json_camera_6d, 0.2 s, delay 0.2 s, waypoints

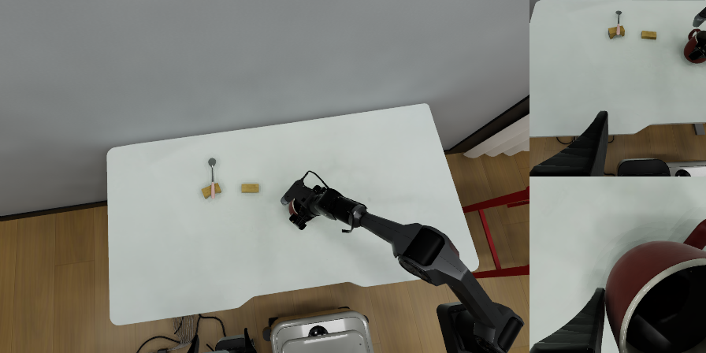R 124 100 1133, -19 13 97, 63 -74 23, 91. L -93 347 762, -7 -52 85, 99 -12 1, 100. Camera 1159, 2 -28 -96
{"right": {"position": [0.124, 0.100, 1.133], "rotation": [-0.749, -0.660, -0.056, 0.634, -0.739, 0.228], "gripper": 0.091}, "left": {"position": [-0.093, 0.347, 0.762], "rotation": [-0.095, -0.848, -0.522, 0.993, -0.118, 0.012], "gripper": 0.100}}

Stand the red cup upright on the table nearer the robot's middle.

{"right": {"position": [0.119, 0.103, 1.138], "rotation": [-0.749, -0.660, -0.059, 0.634, -0.740, 0.223], "gripper": 0.070}, "left": {"position": [-0.093, 0.347, 0.762], "rotation": [-0.095, -0.848, -0.522, 0.993, -0.118, 0.011], "gripper": 0.100}}
